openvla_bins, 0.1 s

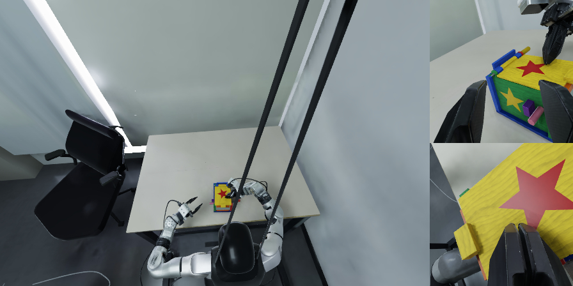R 71 317 1005, -74 44 51, 41 -31 86, 0. L -88 317 927, 75 -50 43, 65 68 -33, 39. Camera 1094, -2 -65 -76

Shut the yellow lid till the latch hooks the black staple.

128 127 127 128 128 128 0 128 128 128 128 128 128 124
